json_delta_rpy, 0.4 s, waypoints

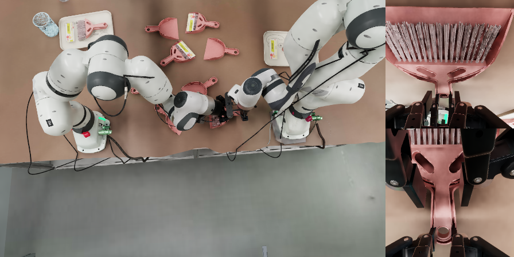R 8 -266 18, 0 -9 -100, 100 3 0, 24. L 8 -199 54, 3 -70 -72, 100 4 0, 38. Camera -315 8 1161, 22 -1 -98, -7 -100 -1

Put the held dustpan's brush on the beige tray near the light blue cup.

{"right": {"position": {"x": 0.0, "y": -0.1, "z": -0.1}, "grip": 0.00}, "left": {"position": {"x": -1.3, "y": -9.3, "z": -19.7}, "rotation": {"roll": 1.3, "pitch": -0.3, "yaw": -0.4}, "grip": 0.42}}
